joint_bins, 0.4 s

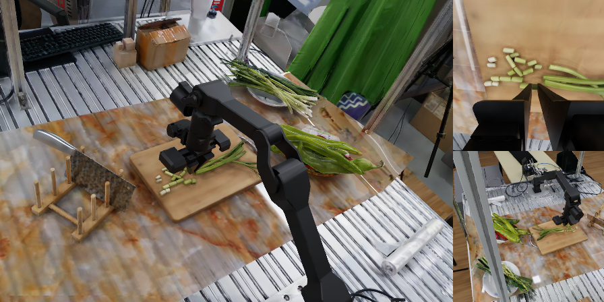R joints 4 143 131 -80 0 -3, 473 32 55, -3 1 -100, 11 -99 -1, 8. Camera -28 479 804, 48 -53 -69, -55 -80 23

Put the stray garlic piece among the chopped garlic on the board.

129 134 125 137 129 128 8
